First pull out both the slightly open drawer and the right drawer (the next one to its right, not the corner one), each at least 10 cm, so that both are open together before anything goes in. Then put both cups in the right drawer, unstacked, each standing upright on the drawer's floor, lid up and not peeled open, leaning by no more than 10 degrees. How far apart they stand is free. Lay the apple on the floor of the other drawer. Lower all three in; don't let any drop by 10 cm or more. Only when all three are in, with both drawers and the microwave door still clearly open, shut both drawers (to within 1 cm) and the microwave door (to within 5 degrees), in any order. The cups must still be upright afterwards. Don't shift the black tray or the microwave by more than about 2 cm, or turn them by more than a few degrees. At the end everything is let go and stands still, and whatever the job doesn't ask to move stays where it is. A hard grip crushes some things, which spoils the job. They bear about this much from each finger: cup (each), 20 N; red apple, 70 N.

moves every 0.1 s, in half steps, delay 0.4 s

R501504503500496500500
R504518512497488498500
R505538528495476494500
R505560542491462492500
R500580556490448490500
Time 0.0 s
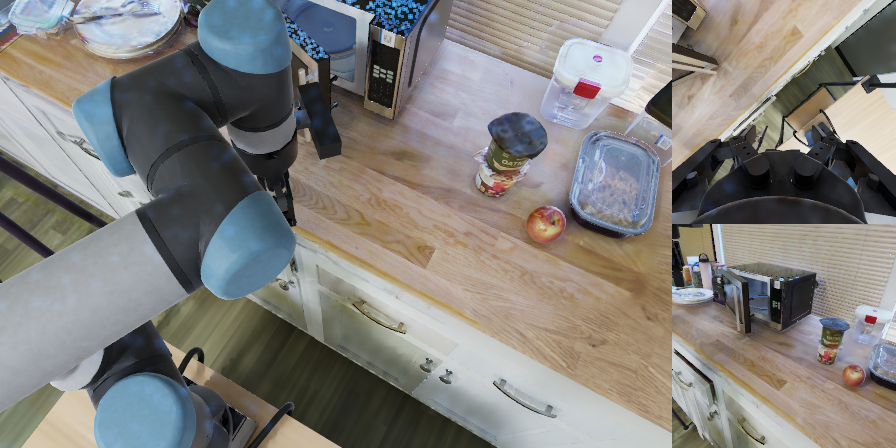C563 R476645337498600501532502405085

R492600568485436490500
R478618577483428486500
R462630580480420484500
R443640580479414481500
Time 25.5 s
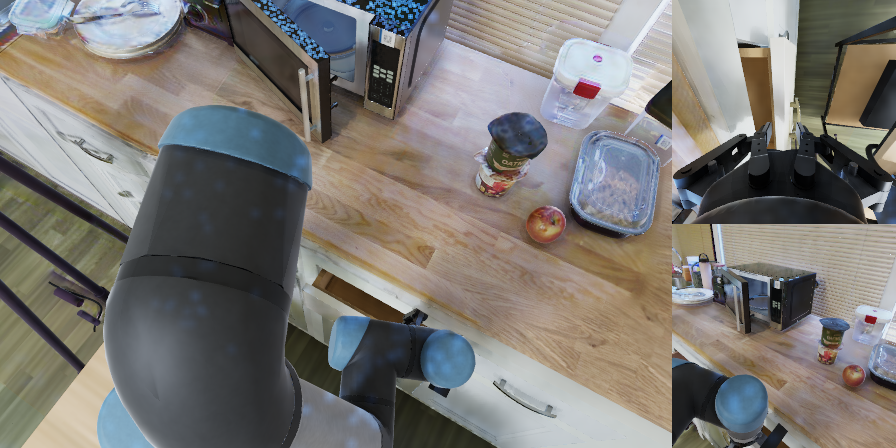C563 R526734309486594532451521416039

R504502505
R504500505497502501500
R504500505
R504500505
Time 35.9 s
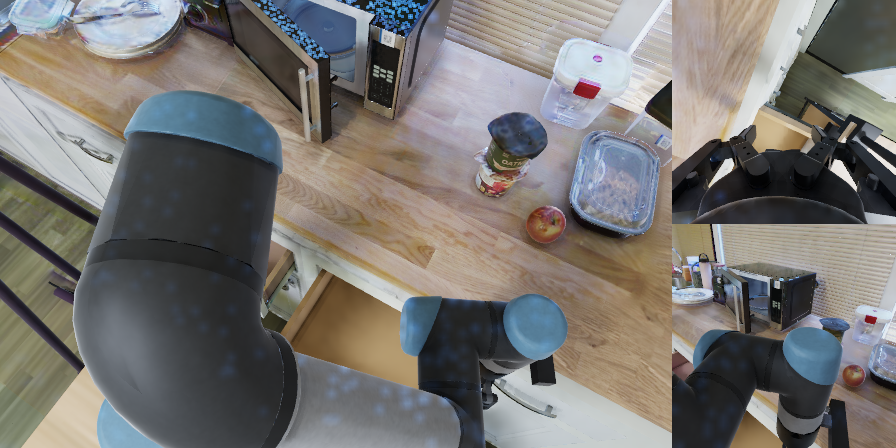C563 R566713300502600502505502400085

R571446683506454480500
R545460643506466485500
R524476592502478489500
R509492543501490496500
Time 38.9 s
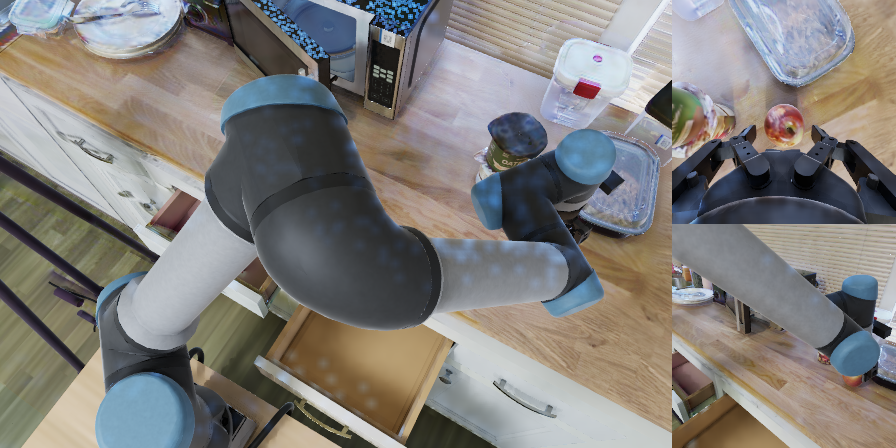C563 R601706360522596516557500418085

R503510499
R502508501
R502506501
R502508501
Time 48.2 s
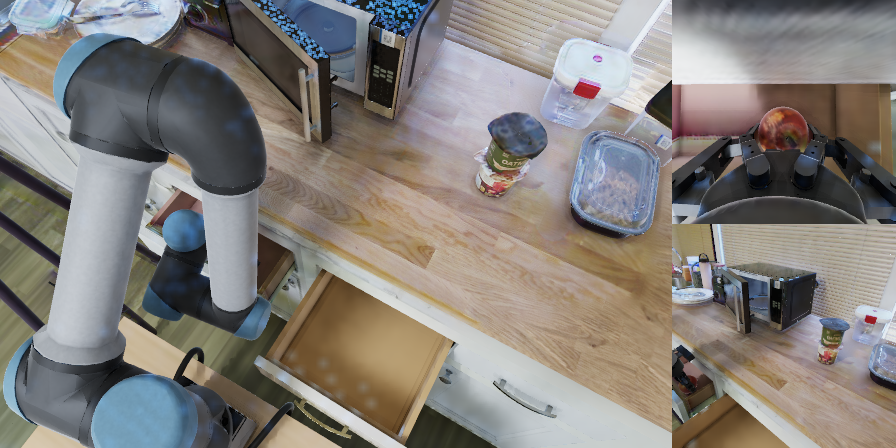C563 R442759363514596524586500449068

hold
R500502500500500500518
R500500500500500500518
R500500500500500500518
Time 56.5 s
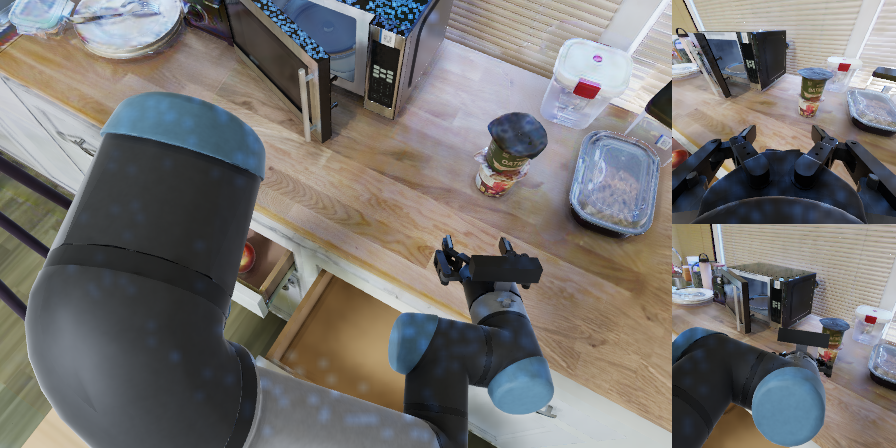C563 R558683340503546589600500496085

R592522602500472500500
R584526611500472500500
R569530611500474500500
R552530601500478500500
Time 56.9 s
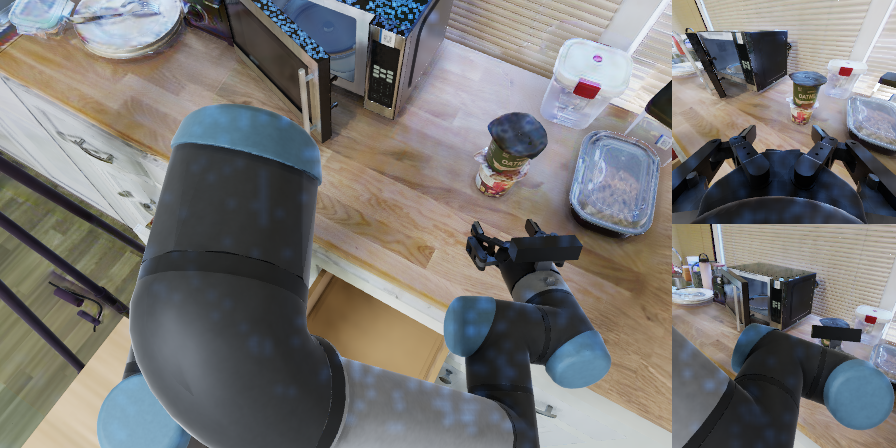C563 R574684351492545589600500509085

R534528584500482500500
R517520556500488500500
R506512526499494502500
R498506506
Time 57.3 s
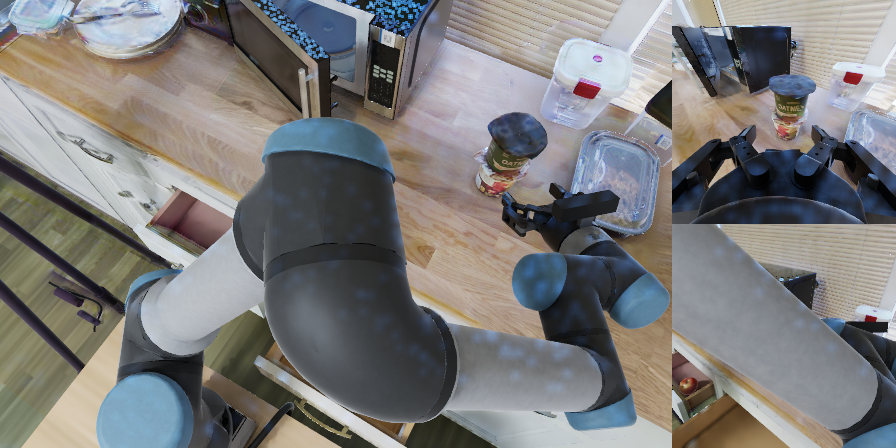C563 R586687368479545587597500523085

R496504502
R498504503
R498504503
R497504501
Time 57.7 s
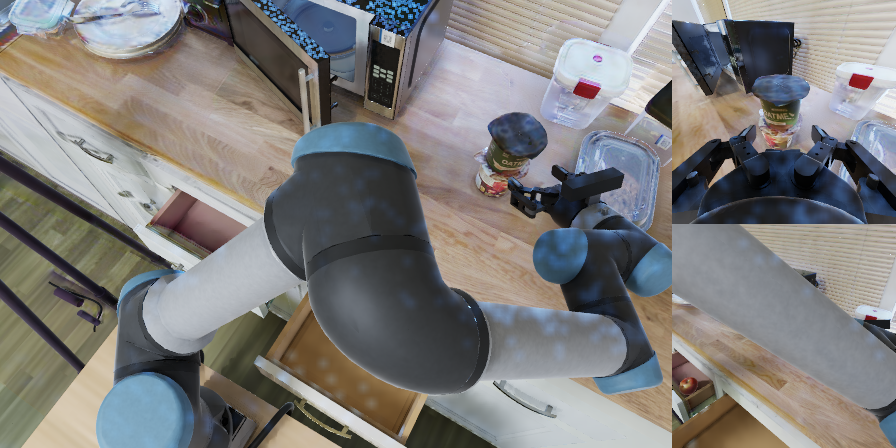C563 R590690377473545585595500530085

R497502501
hold
hold
hold
hold
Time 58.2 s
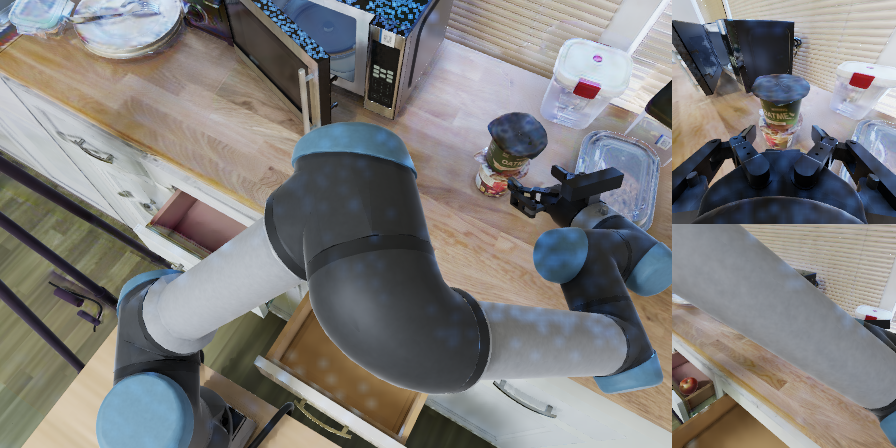C563 R590691377473545585595500530085

hold
R493502510
R488504521
R488504521
R488504521
R487506523
R488506521
R491506520
R492506522
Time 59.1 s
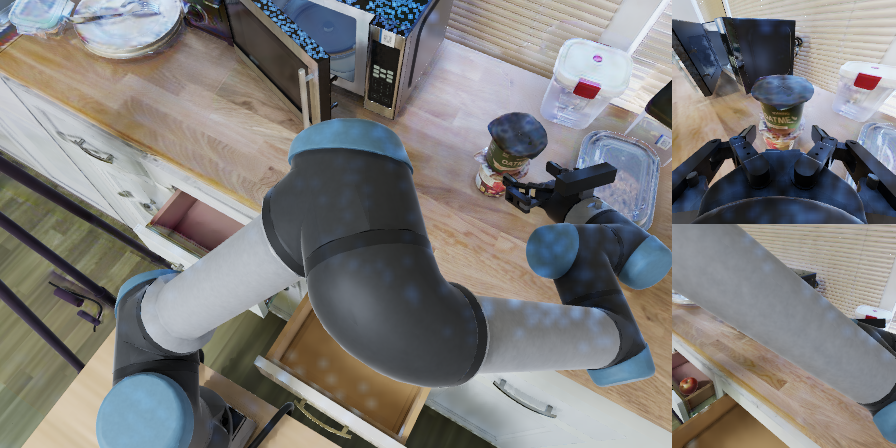C563 R588691380473546585595500530085

R491508523
R492506522
R494506520
R494506520
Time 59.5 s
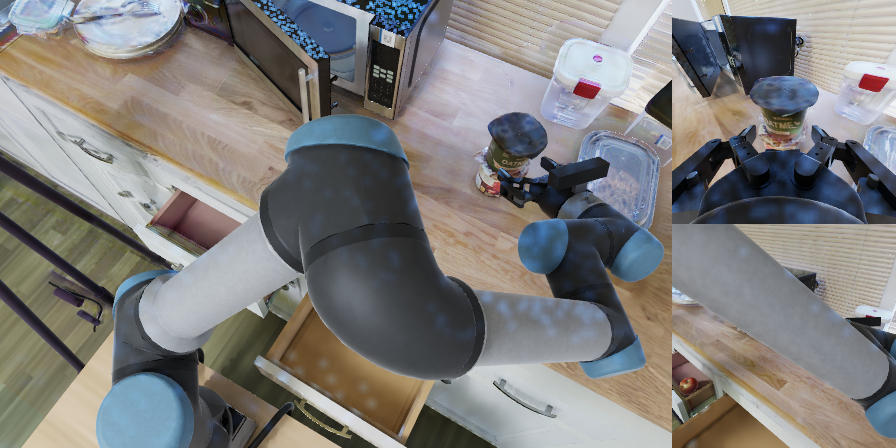C563 R586692384473546585595500530085

R496506517
R495506514
R496504512
R496504512
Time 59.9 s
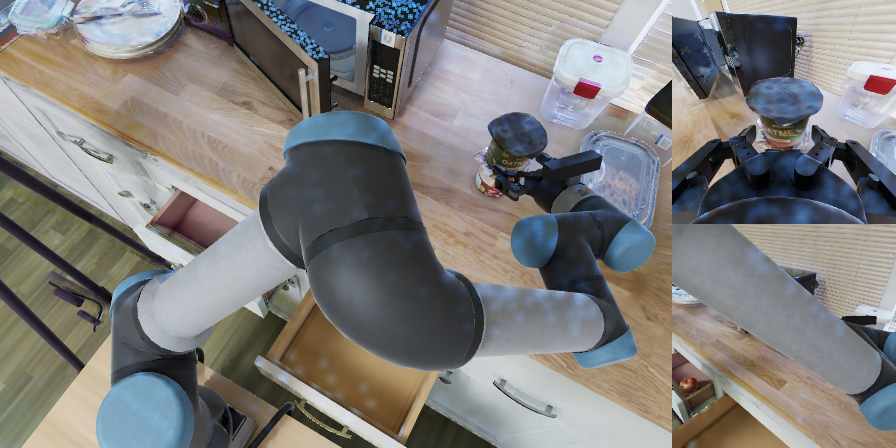C563 R585693388473546585595500530085

R496504512
R496504512
R498502511
R499502509
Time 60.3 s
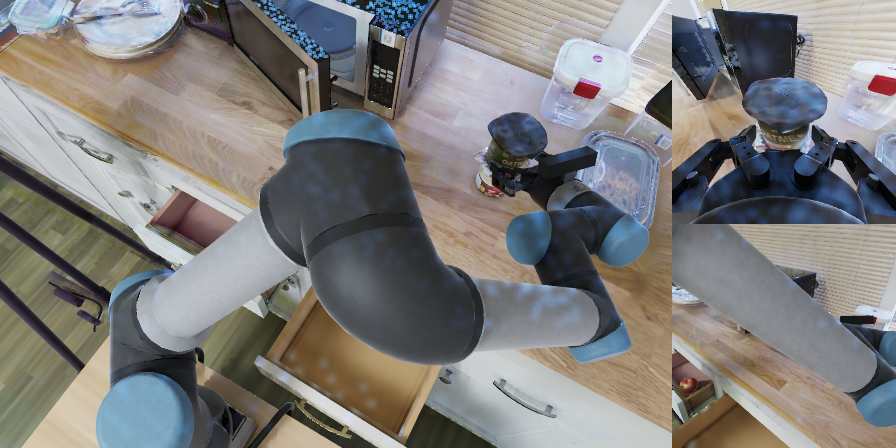C563 R584694390473546585595500530085

R498502506
R500502507
R500500507
R500502507
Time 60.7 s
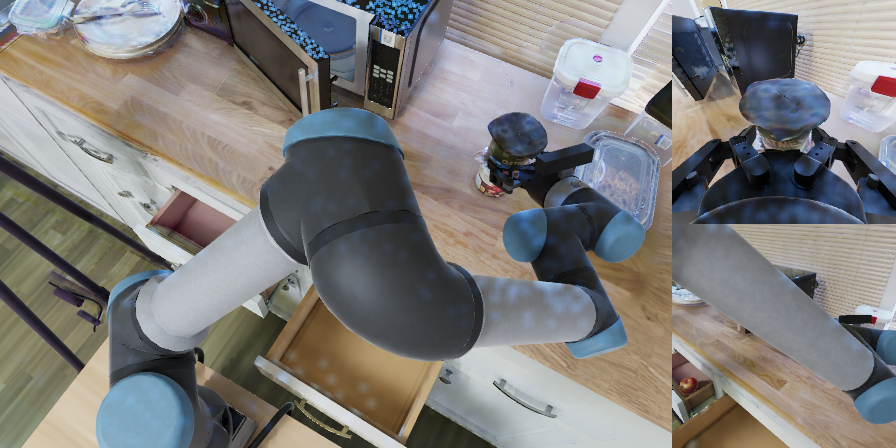C563 R584694392473546585595500530085

R500500507
R500500507
R500500507
R501500506
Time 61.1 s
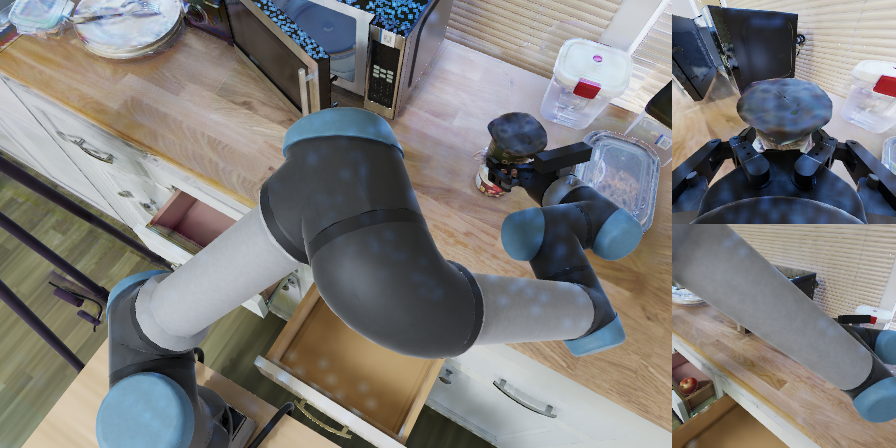C563 R583695393473546585595500530085

R501500506
R500500507
R500500507
R500500507
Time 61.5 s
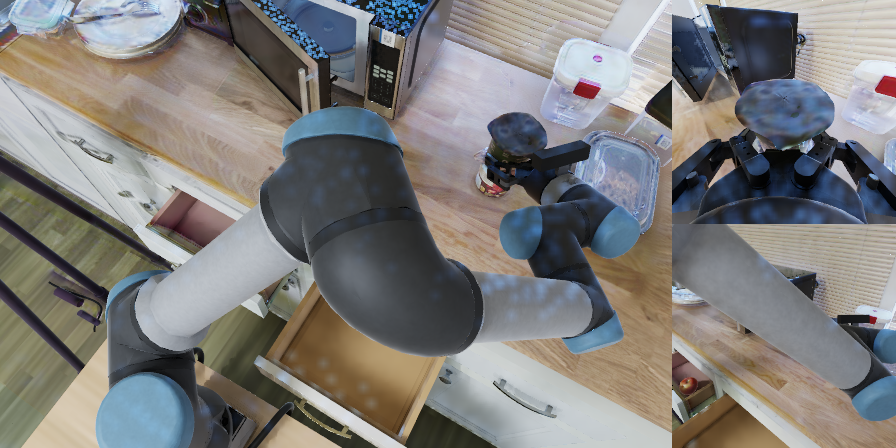C563 R583695393473546585595500530085

R501500506
hold
hold
hold
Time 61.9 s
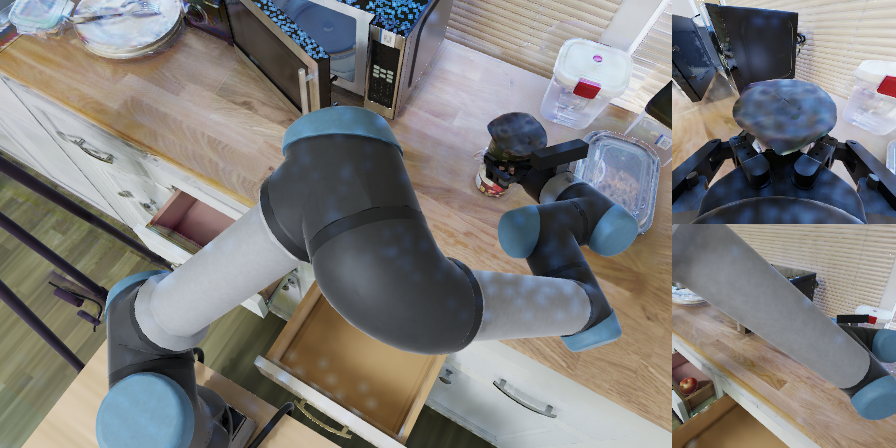C563 R583695394473546585595500530085

hold
R502486501
R500474500
R500470500
R500468500
R502466501
R502464501
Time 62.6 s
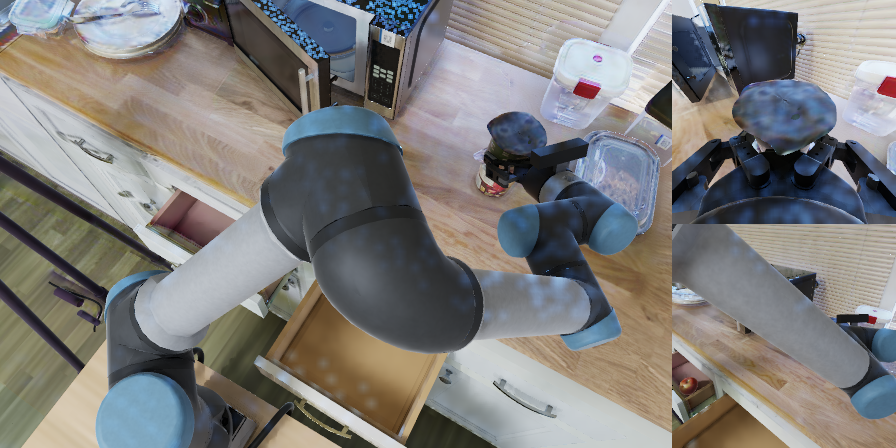C563 R583694395473545585595500530085

R503464499
R501462498
R501464498
R501474498
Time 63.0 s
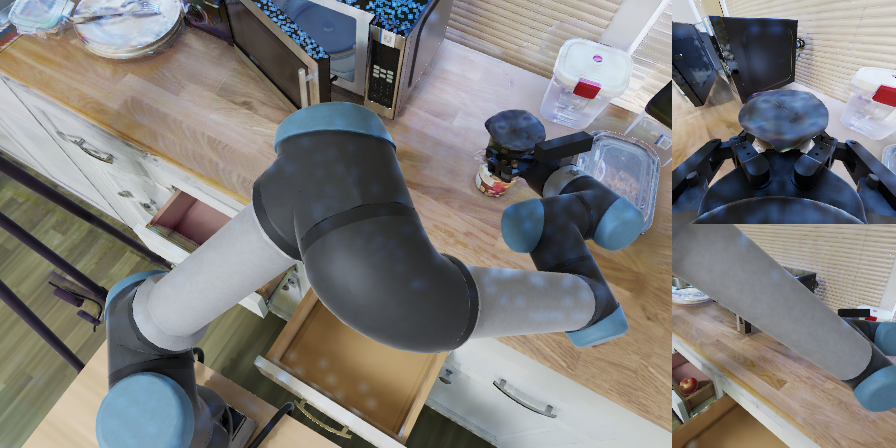C563 R583689395473545585595501530085

R503484499
R503490499
R503490499
R501492498
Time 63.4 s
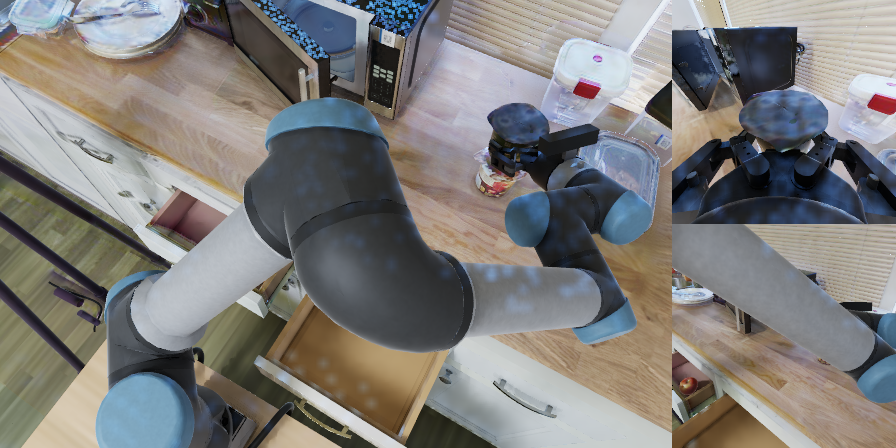C563 R582685395473545585595501530085

R501492498
R500494500
hold
hold
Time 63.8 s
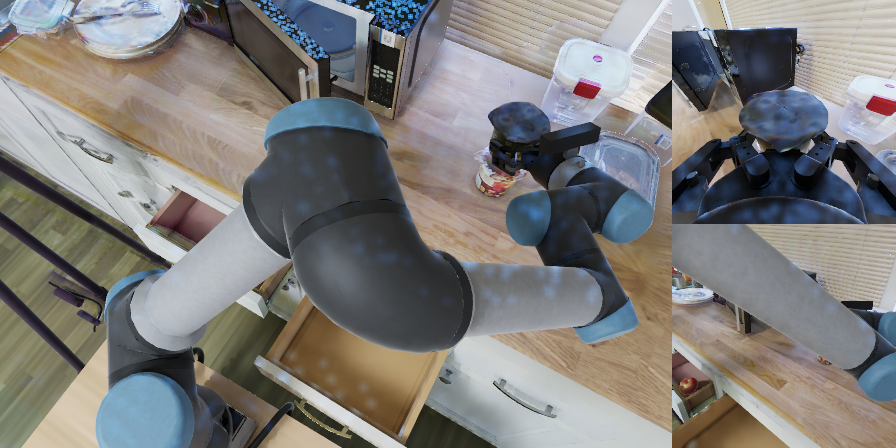C563 R583685395473545585595501530085

hold
hold
hold
R498500492
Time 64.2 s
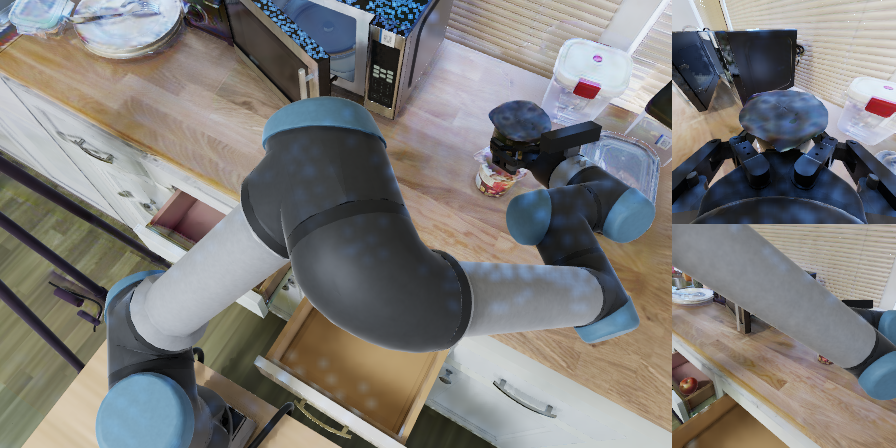C563 R583684395473545585595500530085

R490500472
R476502440497500498500
R456506409495502497500
R437508384491502496500
R415512366492500497500
R390514356491498499500
R364518353494496498500
R339522357493496500500
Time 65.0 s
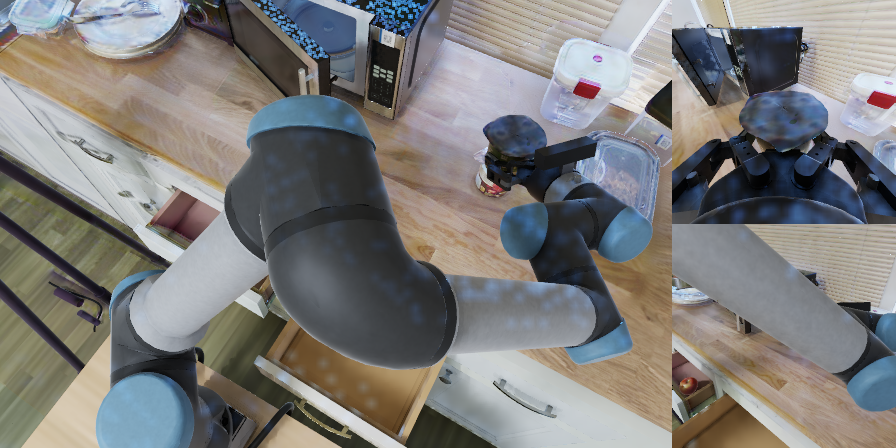C563 R576684381475548584596499529085

R319526368496494499500
R304530387497494501500
R295532407502492501500
R293534427503492502500
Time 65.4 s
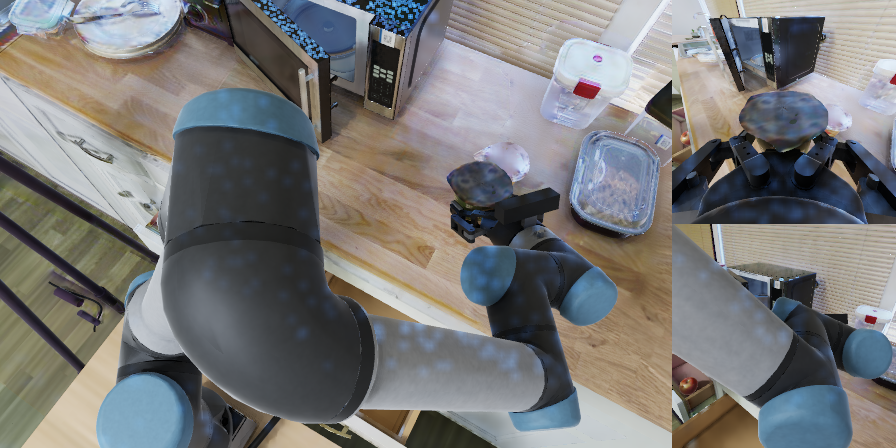C563 R553687355473552581595500531085

R301536448505492503500
R316534468506494502500
R337532482506494502500
R365526495506494502500
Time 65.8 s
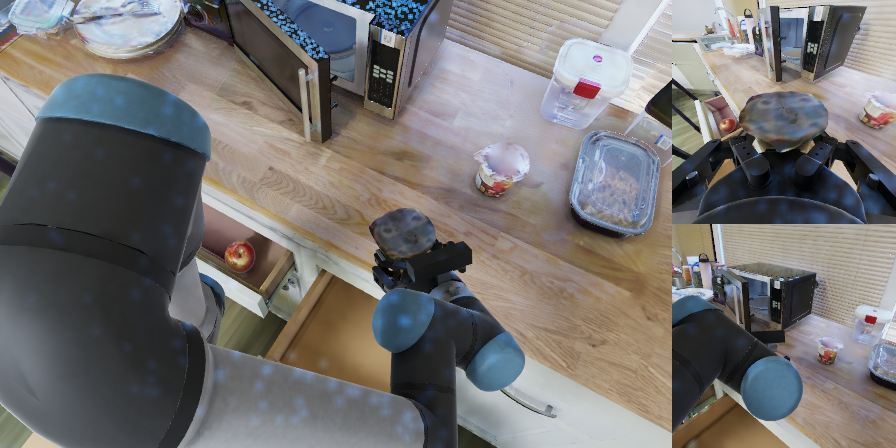C563 R517693337469552580594500535085

R398522500506496502500
R437514503
R470508501
R491502499
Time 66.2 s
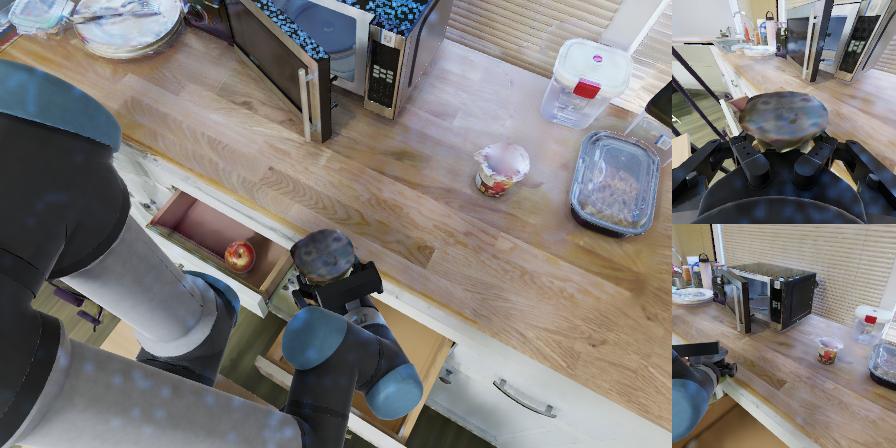C563 R487698333466549580592500539085

hold
hold
hold
hold
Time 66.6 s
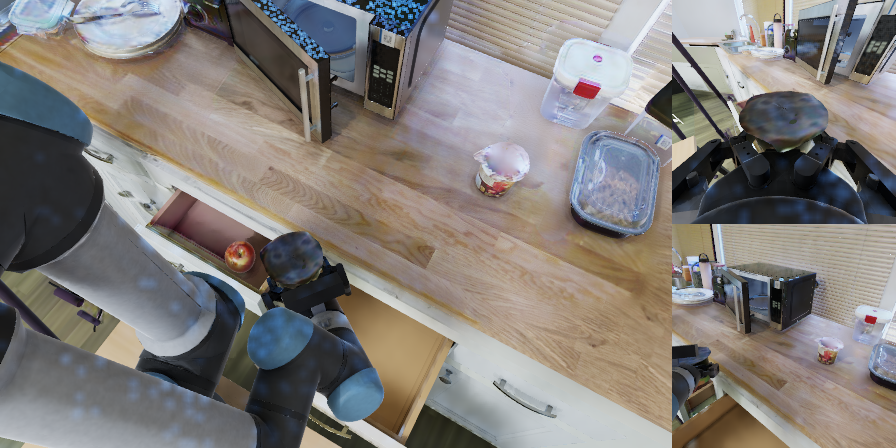C563 R479700333465547581592499540085

R503504499
R513512495500496500500
R528524488500494500500
R544540479500492500500
R554556474500490500500
